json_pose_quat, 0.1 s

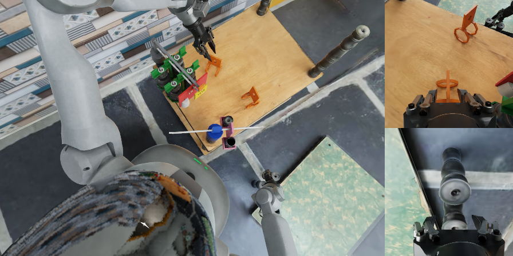R 398 -317 128, 48 -13 -87, 26 97 1, 71. L 537 264 477, 14 -48 -87, -96 -28 0, 39. Camera 128 8 1257, 16 14 -98, 67 -75 0
{"right": {"position": [0.398, -0.317, 0.128], "rotation": [0.257, 0.128, 0.957, -0.031], "gripper": 0.071}, "left": {"position": [0.537, 0.264, 0.477], "rotation": [0.153, 0.773, -0.581, 0.206], "gripper": 0.039}}

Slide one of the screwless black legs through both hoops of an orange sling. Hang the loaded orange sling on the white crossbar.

{"right": {"position": [0.402, -0.318, 0.123], "rotation": [0.257, 0.129, 0.957, -0.031], "gripper": 0.073}, "left": {"position": [0.538, 0.260, 0.470], "rotation": [0.155, 0.771, -0.582, 0.206], "gripper": 0.040}}
